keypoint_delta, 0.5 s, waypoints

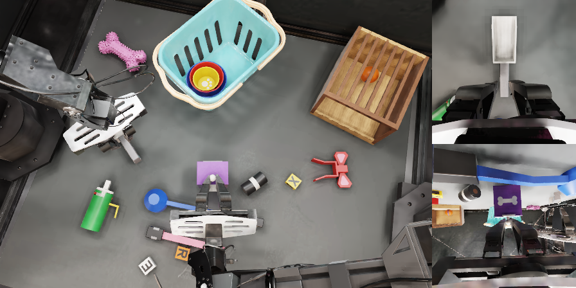R -12 616 111, -2 52 85, -100 -1 -1, 17. L -204 640 199, 0 100 0, 82 0 57, 27. Camera 700, -1 96 29, 100 1 0

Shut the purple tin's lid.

R501501501516501500481500499 L500500500504500503496500498
